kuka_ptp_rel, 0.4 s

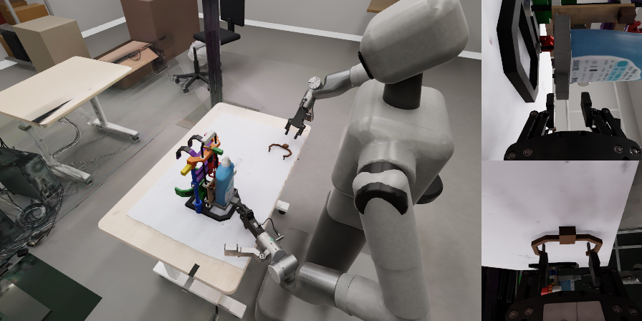R joints 2 78 -31 -73 -146 19 -66, 316 -408 59, 16 65 -74, -97 23 0, 44. L joints 31 15 12 -93 -87 16 -32, 345 104 62, 85 -52 0, -1 -2 100, 28. Camera 95 614 844, 32 -65 -69, -90 -44 0

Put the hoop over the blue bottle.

R: PTP_REL {A1 1.51, A2 -0.76, A3 -1.89, A4 -0.28, A5 -0.94, A6 -0.58, A7 1.16}
R: GRIP(45.3)
L: GRIP(28.5)
